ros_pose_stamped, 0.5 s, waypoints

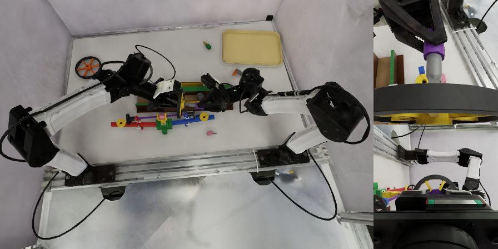R 170 -65 227, -26 97 -1, 1 1 100, 21. L 192 22 224, -21 -81 -55, -97 25 0, 26. Camera -145 5 885, 36 -2 -93, -9 -100 -2
right_pose: {position: {x: 0.1696, y: -0.0648, z: 0.2268}, orientation: {x: 0.087, y: -0.705, z: -0.697, w: 0.099}}
right_gripper: {position: 0.0207}
left_pose: {position: {x: 0.1916, y: 0.0217, z: 0.2239}, orientation: {x: 0.538, y: -0.696, z: 0.292, w: 0.375}}
left_gripper: {position: 0.0261}

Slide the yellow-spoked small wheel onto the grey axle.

right_pose: {position: {x: 0.1693, y: -0.0649, z: 0.2275}, orientation: {x: 0.089, y: -0.704, z: -0.697, w: 0.098}}
right_gripper: {position: 0.0000}
left_pose: {position: {x: 0.1902, y: 0.0051, z: 0.2296}, orientation: {x: 0.536, y: -0.697, z: 0.296, w: 0.375}}
left_gripper: {position: 0.0000}
